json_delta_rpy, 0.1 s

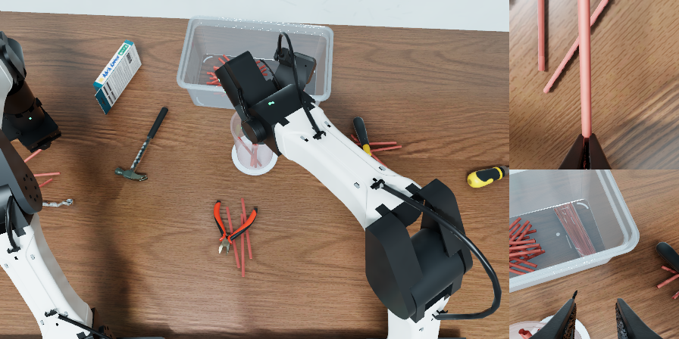R 441 -54 170, 66 -29 -70, -37 -93 4, 27. L 391 433 64, -8 8 -99, 72 69 0, 3. Camera 1 -2 858, 40 1 -91, 4 -100 0

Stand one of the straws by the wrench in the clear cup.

{"right": {"position": {"x": 4.4, "y": -13.9, "z": -6.4}, "rotation": {"roll": 0.0, "pitch": 2.5, "yaw": 2.3}, "grip": 0.33}, "left": {"position": {"x": 2.9, "y": -5.8, "z": 11.7}, "rotation": {"roll": 0.7, "pitch": 1.1, "yaw": -5.1}, "grip": 0.00}}
